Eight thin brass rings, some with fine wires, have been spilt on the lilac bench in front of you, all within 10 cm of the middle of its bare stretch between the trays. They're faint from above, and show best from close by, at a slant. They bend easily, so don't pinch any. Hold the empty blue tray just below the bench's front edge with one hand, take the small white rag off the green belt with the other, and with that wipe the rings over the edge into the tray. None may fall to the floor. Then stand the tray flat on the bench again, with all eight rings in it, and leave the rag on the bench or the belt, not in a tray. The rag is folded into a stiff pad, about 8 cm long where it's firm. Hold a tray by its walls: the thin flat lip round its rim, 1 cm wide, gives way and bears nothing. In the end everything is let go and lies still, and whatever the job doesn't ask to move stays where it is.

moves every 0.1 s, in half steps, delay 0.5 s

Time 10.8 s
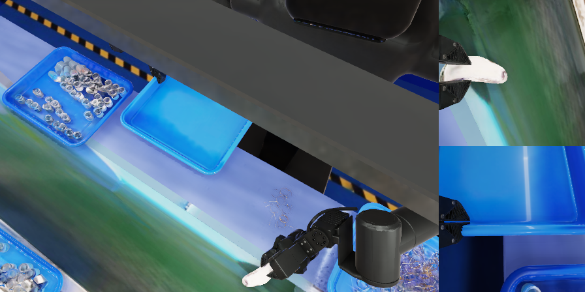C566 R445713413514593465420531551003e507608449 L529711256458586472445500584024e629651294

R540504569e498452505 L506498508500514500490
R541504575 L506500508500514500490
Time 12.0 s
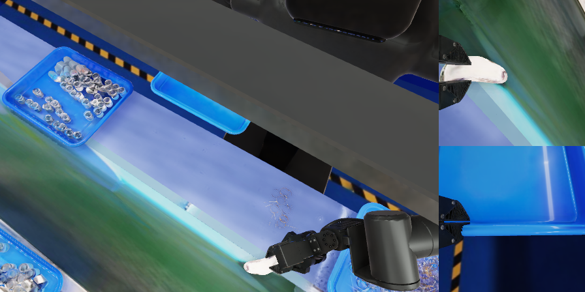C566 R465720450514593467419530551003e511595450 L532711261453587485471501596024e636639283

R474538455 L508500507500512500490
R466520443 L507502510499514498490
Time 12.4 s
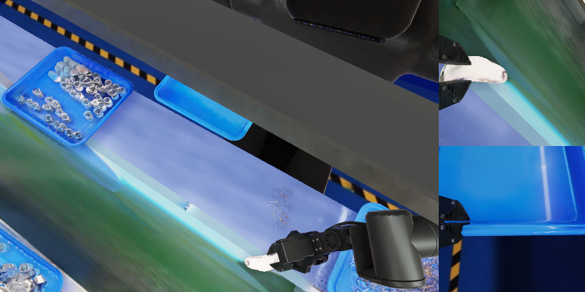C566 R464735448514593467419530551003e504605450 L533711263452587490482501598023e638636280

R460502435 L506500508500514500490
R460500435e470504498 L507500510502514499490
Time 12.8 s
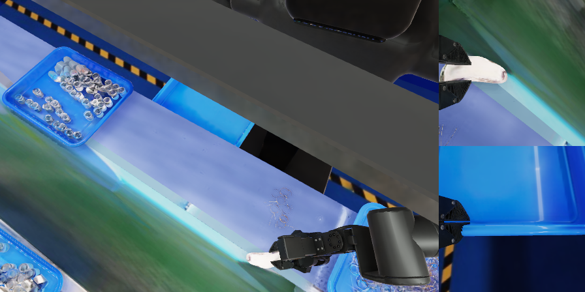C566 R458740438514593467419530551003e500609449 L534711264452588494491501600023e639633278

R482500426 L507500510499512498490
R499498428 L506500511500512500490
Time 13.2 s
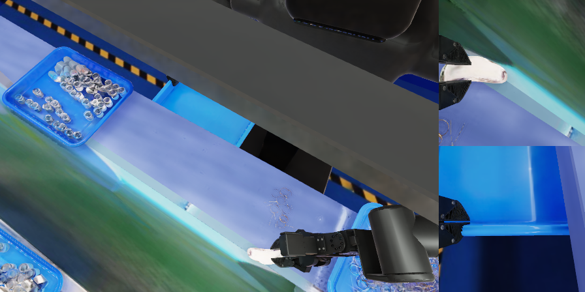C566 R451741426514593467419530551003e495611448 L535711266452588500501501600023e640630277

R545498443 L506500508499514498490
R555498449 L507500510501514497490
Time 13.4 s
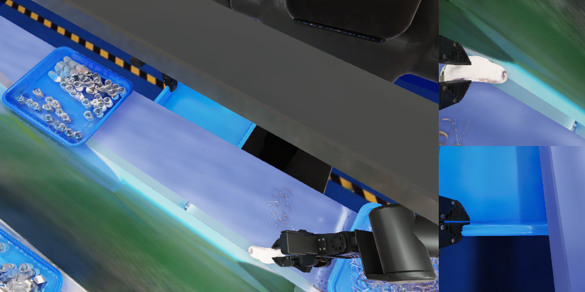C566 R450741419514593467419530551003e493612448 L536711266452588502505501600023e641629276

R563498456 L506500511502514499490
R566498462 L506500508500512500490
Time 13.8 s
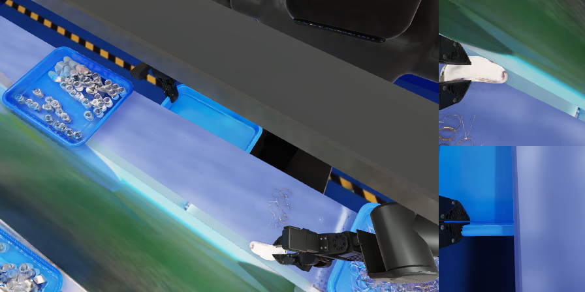C566 R453740407514593467419530550003e495612448 L537711268453588505514502599023e641627275

R566498466 L507500510500514500490
R567498463 L507500510502514499490
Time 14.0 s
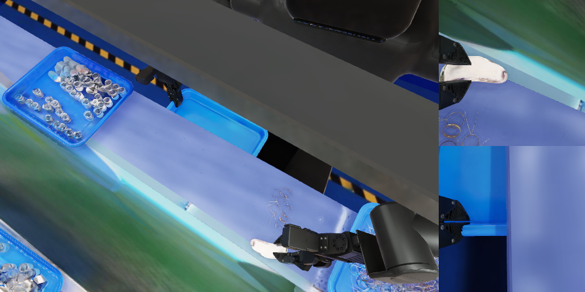C566 R458740402514593467419530550003e497613448 L537711269453588508519501598023e641626274

R567498463e510490502 L508500507502512499490
R567498463e504490503 L508502507499512498490
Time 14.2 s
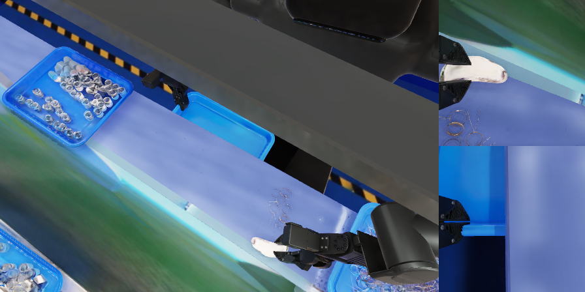C566 R464739398514593467419530550003e501612448 L537711269454588510523501597023e642625274

R569496464 L509502509499514498490
R568496462 L507500510502514499490
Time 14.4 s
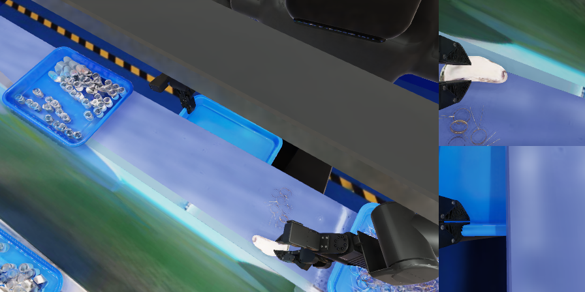C566 R472739394514593467419530550003e505612448 L538711270455588512529502596023e642624273

R568496462 L508502507502512499490
R568498462e500500500 L510502506499512498490
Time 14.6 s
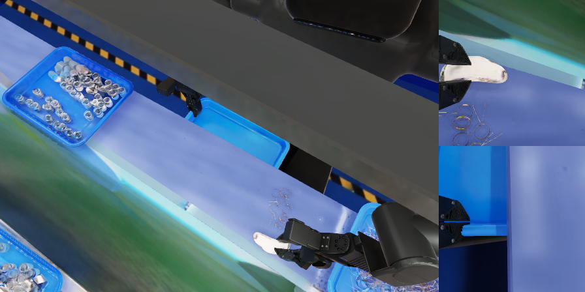C566 R478739390513593467419530551003e506611448 L538711271455588515534501594023e642623273

R567496461e491500500 L509502509499514498490
R568496462 L507500510500514500490
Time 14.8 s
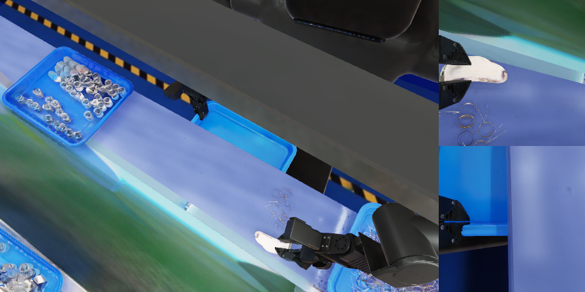C566 R482739388513593467419529550003e507611448 L539711272456589516537501593023e642623273

R567496461 L508502507502512499490
R561496462 L510502506501512497490
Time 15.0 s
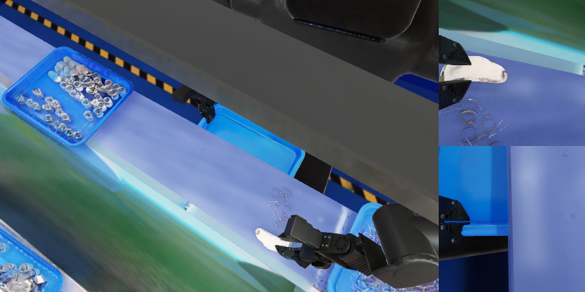C566 R489738384514593467419530550003e509611448 L539711273457588519542501591023e642622272

R540496473e484508499 L506502503499508498490
R532498479e474506502
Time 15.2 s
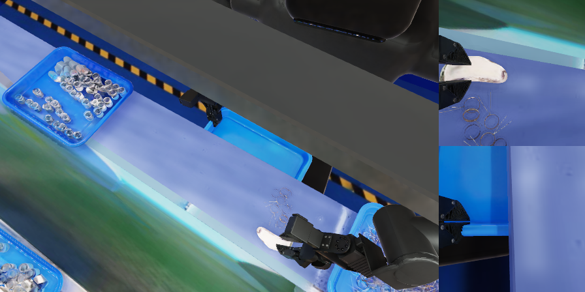C566 R497738380513594467419529551003e510611448 L540711274459589521547501588023e642621272

R531500482
R535498480
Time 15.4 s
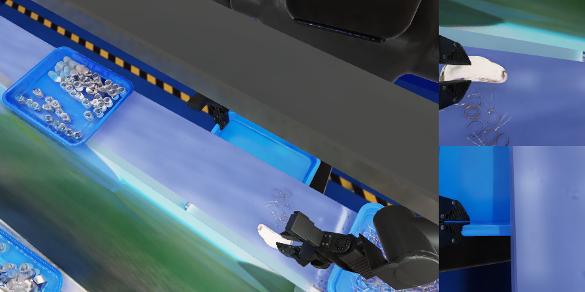C566 R503738376514594468419529550003e511611447 L541711275460589523551501586023e642621272

R526498480
R520498483e481510498
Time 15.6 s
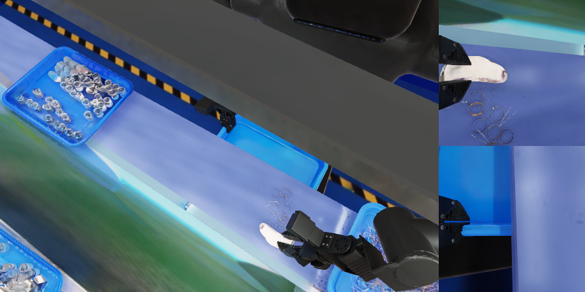C566 R507737374514593467419530551003e511612447 L541711275461589524553501585023e642620271

R518498486e475508499
R512500489
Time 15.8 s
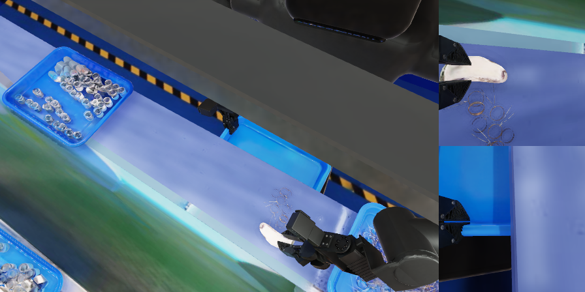C566 R510737372514593467419530550003e510613447 L541711275461589524554501584023e642620271

R514500493
R513500491
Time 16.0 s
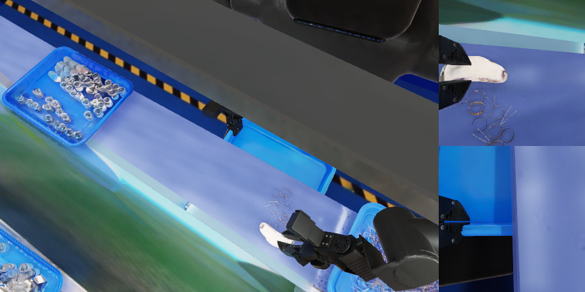C566 R513737371514593467419530550003e510613447 L541711275461589524554501584023e642620271

R513500491e487508497
R509500491e481508498
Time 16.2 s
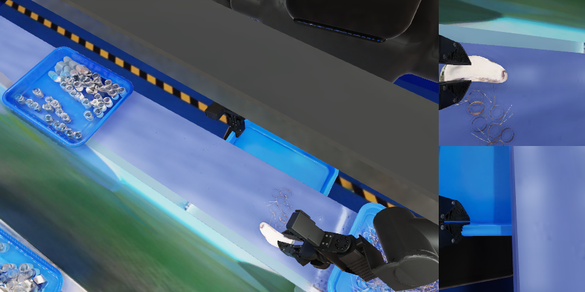C566 R514737369514593467419530551003e508614447 L541711275461589524554501584023e642620271

R504500495
hold
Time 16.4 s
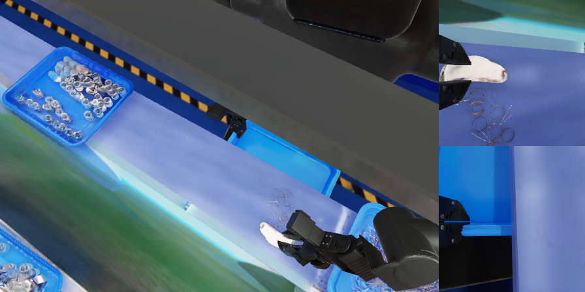C566 R515737369514593467419530550003e508614447 L541711275461589524554501584023e642620271

hold
hold
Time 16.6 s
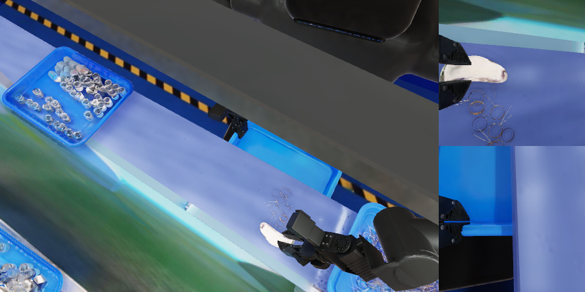C566 R517737368514593467419530551003e507615447 L542711275461589524554501584023e642620271

hold
hold
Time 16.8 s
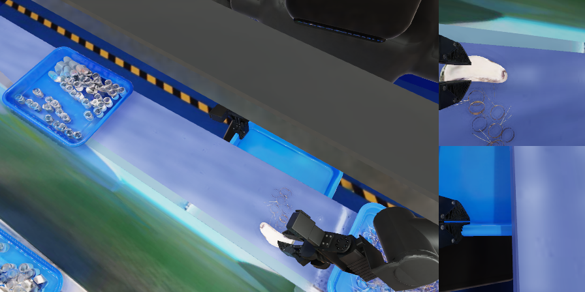C566 R517737368514593467419530550003e506615447 L542711275461589524554501584023e642620271

L495510496500504500490
L491518491500506500490
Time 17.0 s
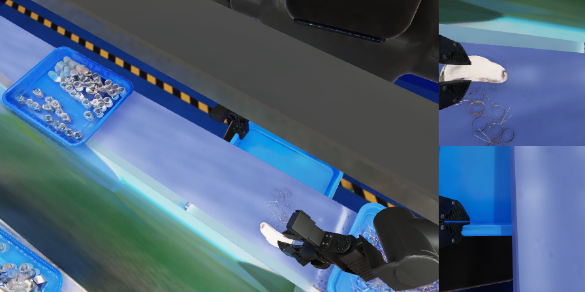C566 R517737368514593467419530550003e506615447 L542711275461589524554501584023e642620271

L488524490500508500490
L488524490500508500490
L495518498
L501510506
L509506522
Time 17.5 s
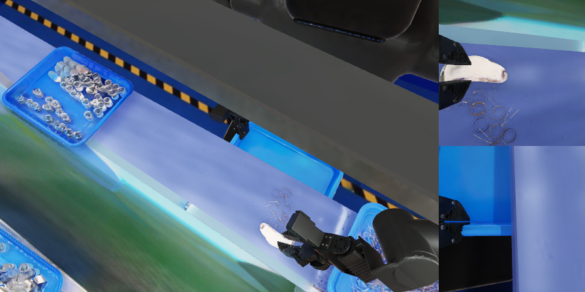C566 R517737367514593467419530550003e505615447 L541713274462589525556501583024e641621271

L518504536
L528504546
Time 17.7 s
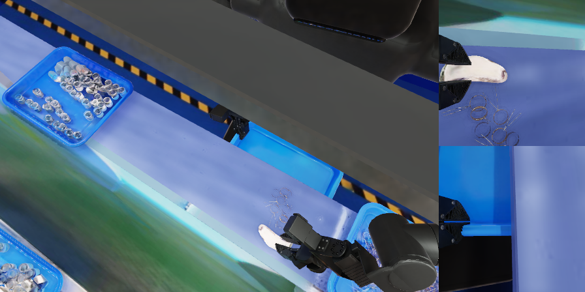C566 R517737367514593467419530550003e505615447 L540715273463589526558501581024e640622271

L532502553
L535502559
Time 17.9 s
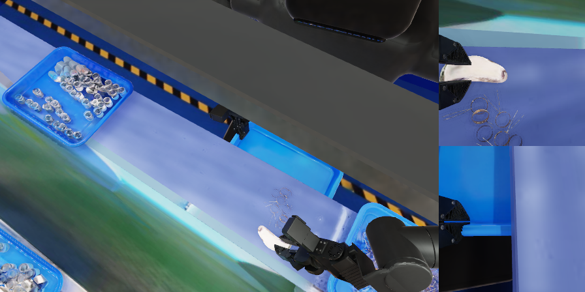C566 R517737367514593467419530550003e505615447 L540716273463589526559501581024e639623271

L536504560
L535504559
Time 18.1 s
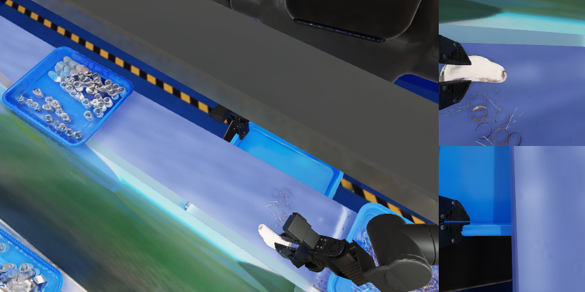C566 R517737367514593467419530550003e505615447 L541716275463589526559501581024e640622271

L535502559
L535502559
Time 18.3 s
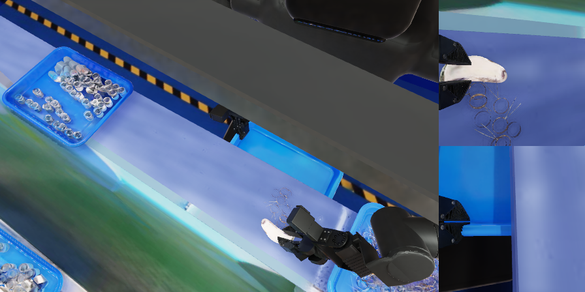C566 R517737367514593467419530550003e505615447 L544716279463589526559501581024e643622273

L535502559e528496528
L535502559e528496528
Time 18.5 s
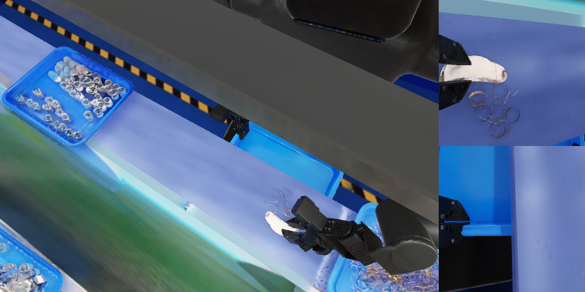C566 R517737367514593467419530550003e505615447 L547716285463589526559501581024e646621274

L534502561
L535502559
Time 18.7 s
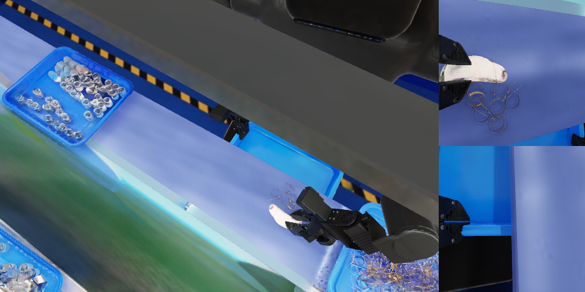C566 R517737367514593467419530550003e505615447 L550717290462589526559501581024e648619276

L536502560
L535502559
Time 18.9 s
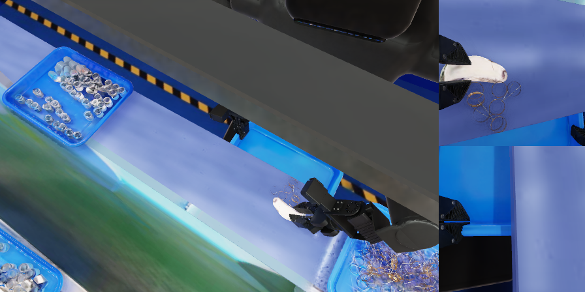C566 R517737367514593467419530550003e505615447 L554717295463589526559502581024e651618278

L535502559
L520482535
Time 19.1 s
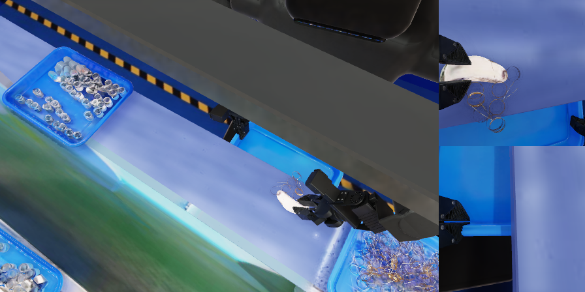C566 R517737367514593467419530550003e505615447 L557717302462589525559502581024e654618281

L506462508
L479464477
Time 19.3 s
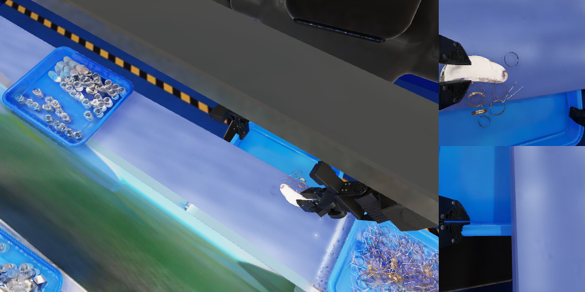C566 R517737367514593467419530550003e505615447 L560717306462589526559502581024e656617283

L463476458
L450484451
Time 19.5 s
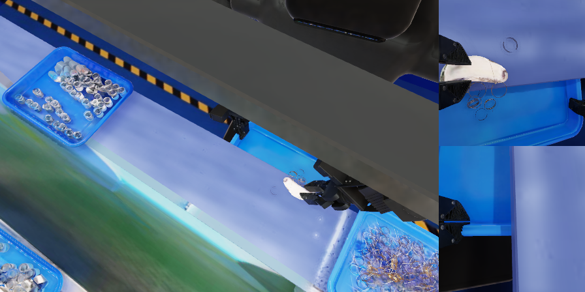C566 R517737367514593467419530550003e505615447 L564717313462589526559502581024e658615285

L450490447
L450494447
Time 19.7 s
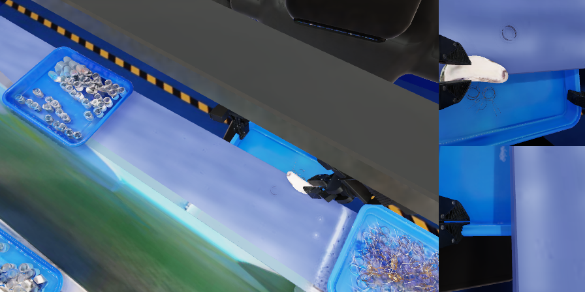C566 R517737367514593467419530550003e505615447 L565715315463589527559500581024e659614285

L450498447
L451500449e469534489
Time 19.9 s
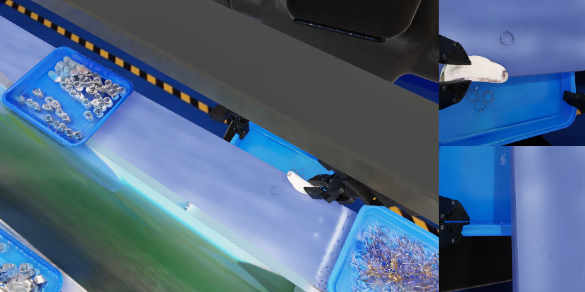C566 R517737367514593467419530550003e505615447 L563711312464589527559500581024e658613284

L451502449e469534489
L453502452
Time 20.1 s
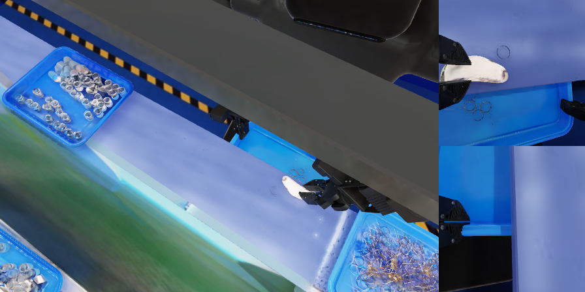C566 R517737367514593467419530550003e505615447 L558710307463589527559500581024e655616282

L453502452
L455500451
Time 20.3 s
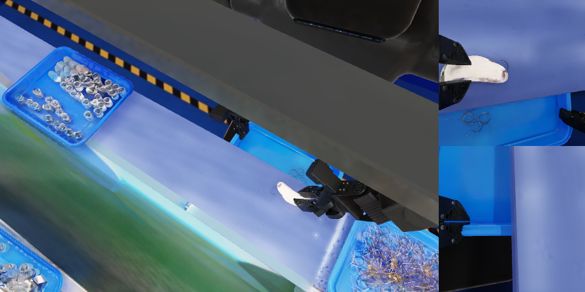C566 R517737367514593467419530550003e505615447 L554710303463589527559500581024e653618280

L459500460
L468500469
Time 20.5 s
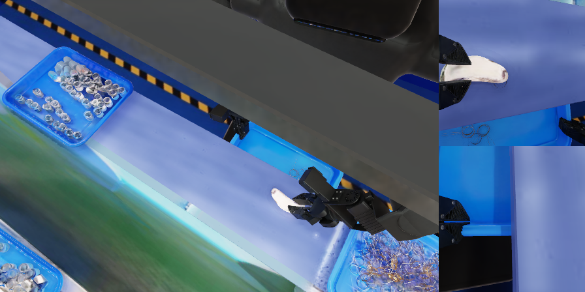C566 R517737367514593467419530550003e505615447 L550710298463589527559500581024e650621279

L480498483
L484498486
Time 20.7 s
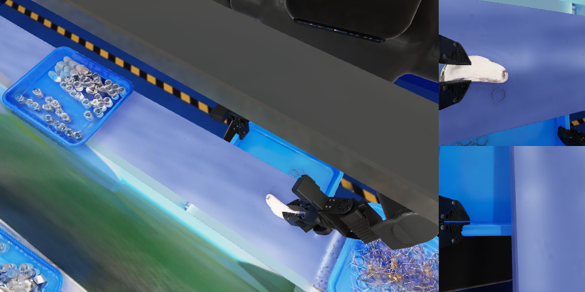C566 R517737367514593467419530550003e505615447 L545710293463589527559500581024e646624277

L482500487
L481500485
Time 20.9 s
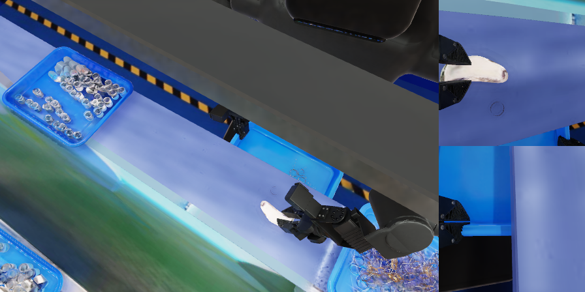C566 R517737367514593467419530550003e505615447 L541710288463589526559500581024e642626275

L485498488
L486498487
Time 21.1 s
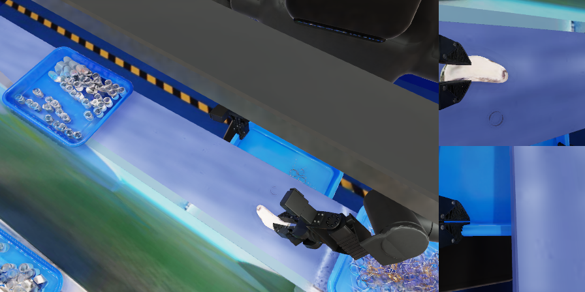C566 R517737367514593467419530550003e505615447 L539710286463589526559501581024e641627274

L485498488
L486498489
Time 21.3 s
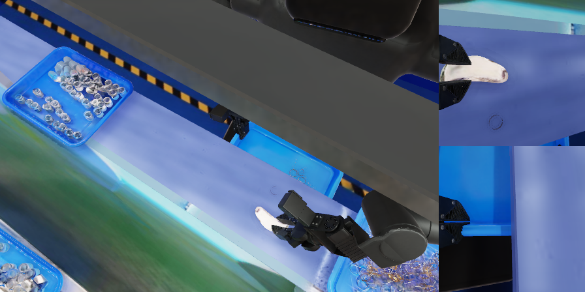C566 R517737367514593467419530550003e505615447 L538711285463589526559500581024e640627274

L487498493
L493500495
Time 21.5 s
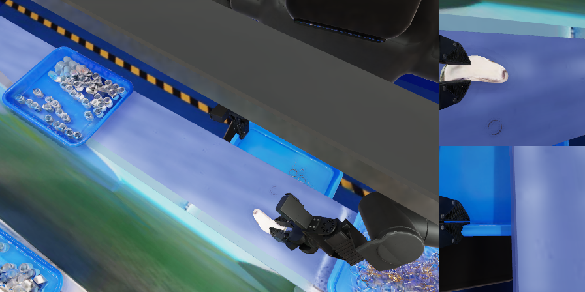C566 R517737367514593467419530550003e505615447 L536711284463589526559500581024e638627273

L495500498
hold
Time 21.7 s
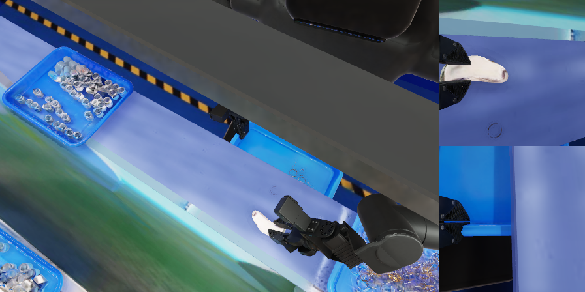C566 R517737367514593467419530550003e505615447 L535711282463589526559500581024e637628272

L496498502
L496498502
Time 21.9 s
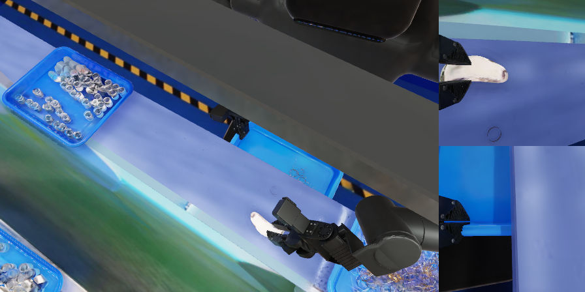C566 R517737367514593467419530550003e505615447 L534711281463589526559501581024e637628272

L496498500
hold
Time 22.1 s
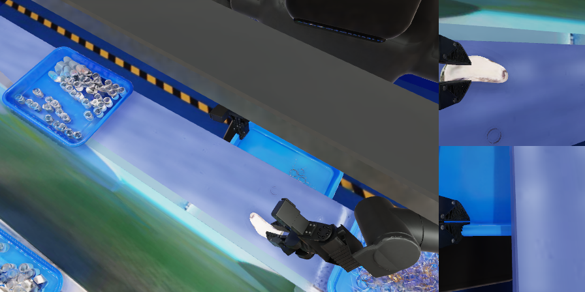C566 R517737367514593467419530550003e505615447 L534711281463589526559501581024e636628272

hold
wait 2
L513500525
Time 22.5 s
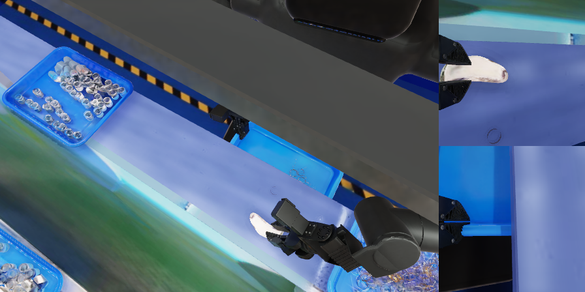C566 R517737367514593467419530550003e505615447 L534711281463589526559501581024e636628272

L526500550
L535504567
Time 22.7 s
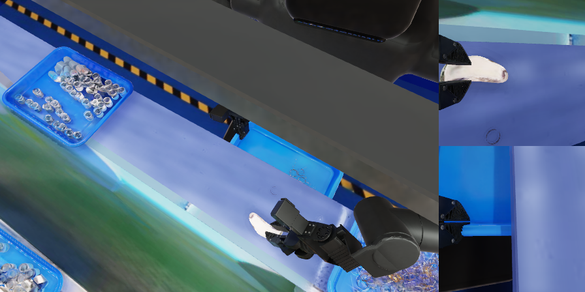C566 R517737367514593467419530550003e505615447 L534710281463589526559501581024e636628272

L536504569502498499490
L534510561
L530516554
L519528533
